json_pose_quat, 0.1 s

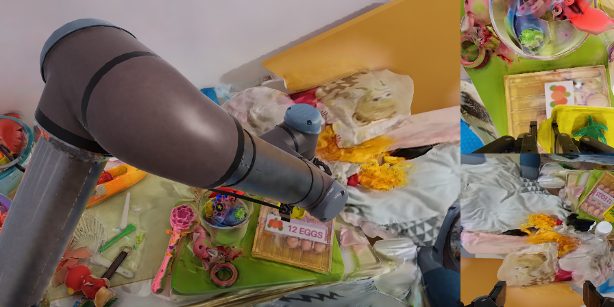R 374 -477 636, 49 -1 -87, -2 100 -2, 88. L 398 -92 167, 0 1 -100, 85 -53 0, 18. Camera -198 194 964, 72 -16 -67, -22 -97 0
{"right": {"position": [0.374, -0.477, 0.636], "rotation": [0.256, -0.010, 0.967, -0.009], "gripper": 0.088}, "left": {"position": [0.398, -0.092, 0.167], "rotation": [0.003, -0.875, -0.484, -0.001], "gripper": 0.018}}

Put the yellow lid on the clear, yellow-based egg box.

{"left": {"position": [0.374, -0.098, 0.148], "rotation": [0.004, -0.874, -0.485, 0.000], "gripper": 0.000}}
